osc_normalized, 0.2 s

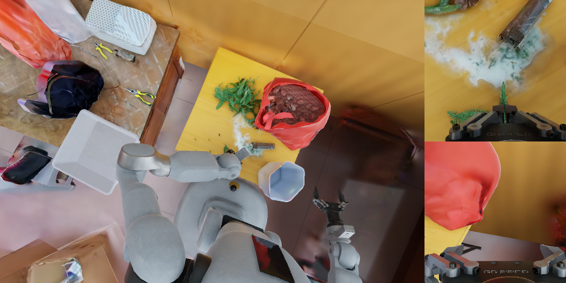R 302 -348 145, 79 20 -58, 24 -97 -1, 102. L 295 82 44, 21 -14 -97, -54 -84 1, 4. Camera 241 190 1271, 6 2 -100, 35 -93 0

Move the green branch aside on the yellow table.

[0.000, 0.000, 0.000, 0.000, 0.000, 0.000, -1.00, -0.005, -0.039, -0.042, 0.004, -0.005, -0.005, 1.00]
